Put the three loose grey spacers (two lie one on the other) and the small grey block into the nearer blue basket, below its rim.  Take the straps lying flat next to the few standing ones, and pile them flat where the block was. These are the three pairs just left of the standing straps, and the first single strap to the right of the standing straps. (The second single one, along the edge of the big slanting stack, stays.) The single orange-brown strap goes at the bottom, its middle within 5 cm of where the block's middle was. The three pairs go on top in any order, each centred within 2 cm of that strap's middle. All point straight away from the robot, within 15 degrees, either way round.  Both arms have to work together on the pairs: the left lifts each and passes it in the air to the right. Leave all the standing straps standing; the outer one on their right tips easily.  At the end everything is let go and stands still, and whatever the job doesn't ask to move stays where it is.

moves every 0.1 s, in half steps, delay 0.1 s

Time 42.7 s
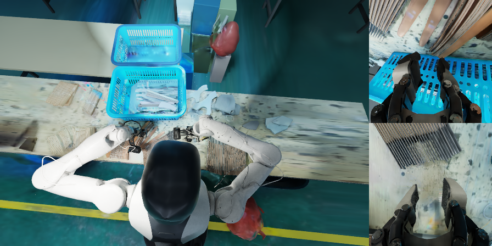C570 R496749315448585500495497600038e594685275 L432749324532590529407525526024e355681252

L522556472494550530500e531462572
L520556473492548533500e539454573
L512550477496548534500
L506538474493528521500
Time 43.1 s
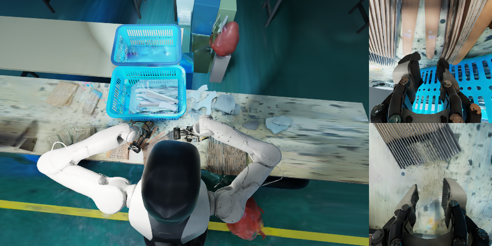C570 R496749315448585500495497600038e594685275 L437756325522595524418504557024e360674265

L498528472489508511500e513490519
L494522474488502507500e509492511
L494520476490502505500
L494520476490502505500
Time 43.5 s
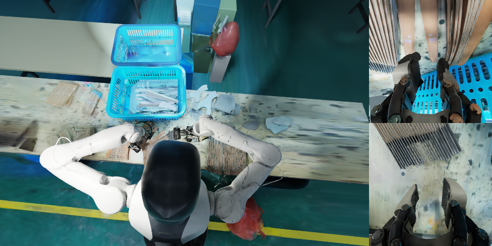C570 R496749315448585500495497600038e594685275 L438757324519595523422500563024e363671269

L494520474488502505500
L497514484492502505500
L497508492
L500504494
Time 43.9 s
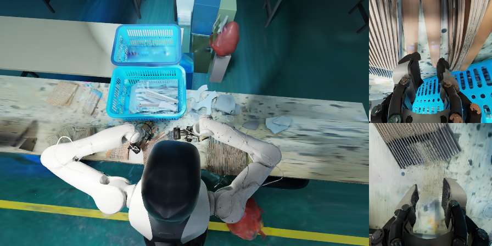C570 R497749315448585500495497600038e594685275 L437759322517597520423501563024e363672269

L500502496
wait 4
L498504502500496500500
L496508504500494500500
L494508506500492500500
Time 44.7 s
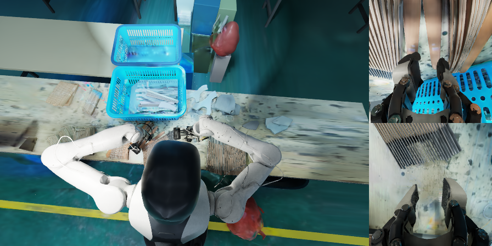C570 R497749315448585500495497600038e594685275 L437760322516597519422501562024e364671270

L494506506500494500500e508476505
L496508506500496500500e513470507
L493506509502494502500
L495508508502494500500
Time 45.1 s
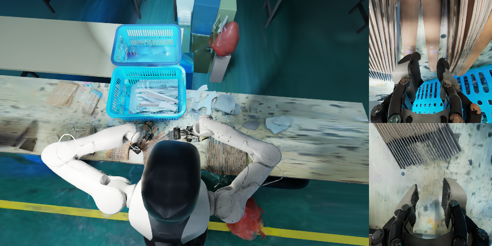C570 R497749315448585500495497600038e594685275 L436762323515597519419501558024e365668271

L498506504
L500508502e515474509
L500508504e519468513
L496508506
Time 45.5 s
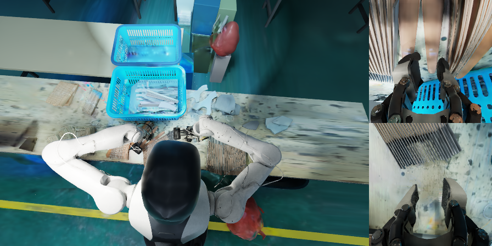C570 R497749315448585500495497600038e594685275 L436764323516597520418502557024e367667272

L498506504
L500508504
L502510504e517480513
L502512504e521476515
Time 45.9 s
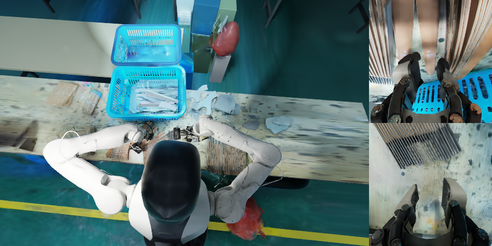C570 R497749315448585500495497600038e594685275 L436765324516597520418501557024e368665274

L498506504
L498506504
L500508502
L500510500e513486509
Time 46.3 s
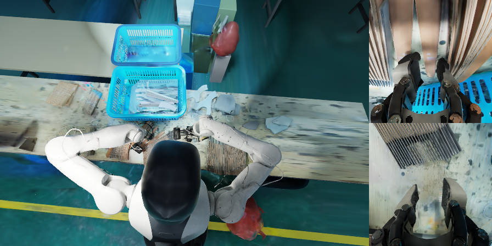C570 R497749315448585500495497600038e594685275 L437767324515597520418501557024e371662276

L500508500e517484509
L496506502
L498506502
L500500500
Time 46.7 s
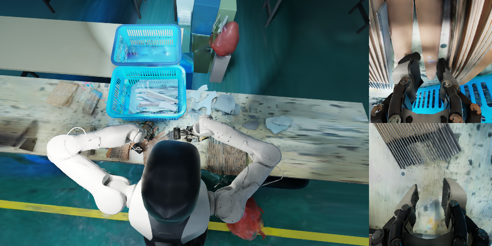C570 R497749315448585500495497600038e594685275 L437768325516597521418501557024e373660277

L500500500
L500498500
hold
hold
